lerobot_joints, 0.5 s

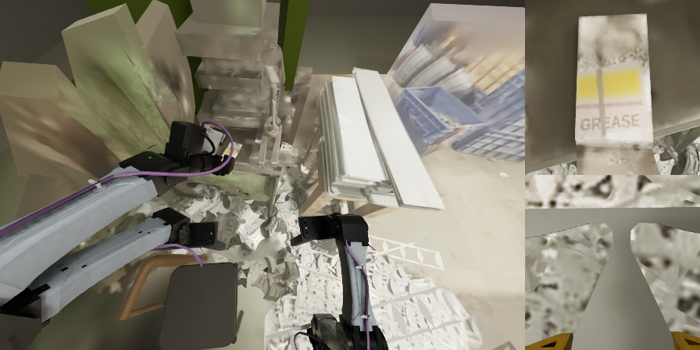R joints 176 197 103 34 -15 -8, -432 -266 277, -50 -23 -84, -18 97 -16, 35. L joints -29 49 28 -23 -4 -2, 238 128 802, 65 -29 -70, -43 -90 -3, 78. Camera -84 9 1236, 49 -5 -87, -6 -100 3
{"right_j1.pos": 176.3, "right_j2.pos": 197.0, "right_j3.pos": 102.5, "right_j4.pos": 34.4, "right_j5.pos": -15.2, "right_j6.pos": -7.7, "right_grip.pos": 38, "left_j1.pos": -29.3, "left_j2.pos": 49.3, "left_j3.pos": 27.9, "left_j4.pos": -23.5, "left_j5.pos": -3.6, "left_j6.pos": -1.6, "left_grip.pos": 84}

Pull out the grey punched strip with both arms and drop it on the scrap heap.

{"right_j1.pos": 176.6, "right_j2.pos": 198.4, "right_j3.pos": 102.5, "right_j4.pos": 34.6, "right_j5.pos": -14.6, "right_j6.pos": -7.7, "right_grip.pos": 0, "left_j1.pos": -29.4, "left_j2.pos": 48.9, "left_j3.pos": 27.8, "left_j4.pos": -20.4, "left_j5.pos": -2.8, "left_j6.pos": -1.7, "left_grip.pos": 83}
